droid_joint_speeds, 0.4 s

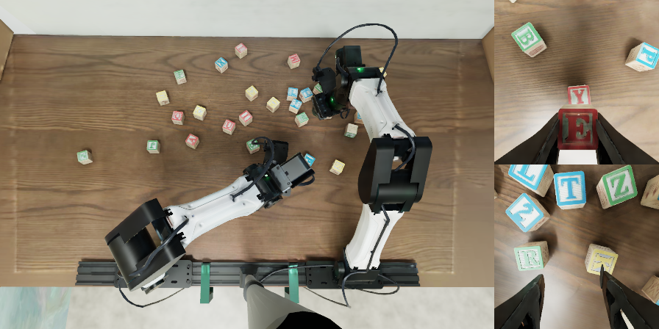R joints 1 122 97 -52 -7 -19, 463 -213 73, 21 13 -97, 38 -92 -4, 50. L joints -58 102 70 -37 -17 -47, 258 -60 89, 44 -11 -89, -15 -99 5, 29. Camera 29 18 909, 30 -1 -95, 1 -100 1

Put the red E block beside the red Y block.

[-0.03, 0.05, -0.01, 0.10, 0.09, 0.32, 0.50, -0.21, 0.08, -0.04, 0.06, -0.18, -0.35, 0.82]
